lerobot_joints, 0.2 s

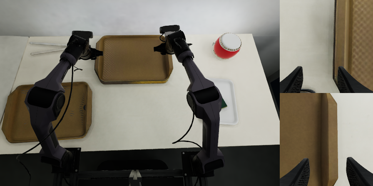R joints 10 130 -119 -10 61 16, 530 -167 165, 42 -7 -91, 8 -99 11, 46. L joints -14 117 -98 14 55 -21, 487 248 150, 37 13 -92, 8 -99 -10, 46. Camera -12 -13 942, 36 -1 -93, 3 -100 2
{"right_j1.pos": 10.4, "right_j2.pos": 130.0, "right_j3.pos": -118.7, "right_j4.pos": -10.2, "right_j5.pos": 60.8, "right_j6.pos": 16.0, "right_grip.pos": 46, "left_j1.pos": -14.3, "left_j2.pos": 117.2, "left_j3.pos": -97.9, "left_j4.pos": 14.1, "left_j5.pos": 55.3, "left_j6.pos": -20.8, "left_grip.pos": 46}

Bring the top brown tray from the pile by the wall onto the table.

{"right_j1.pos": 8.7, "right_j2.pos": 132.2, "right_j3.pos": -122.3, "right_j4.pos": -10.8, "right_j5.pos": 62.8, "right_j6.pos": 14.3, "right_grip.pos": 46, "left_j1.pos": -16.7, "left_j2.pos": 120.0, "left_j3.pos": -103.1, "left_j4.pos": 16.2, "left_j5.pos": 58.0, "left_j6.pos": -22.5, "left_grip.pos": 46}
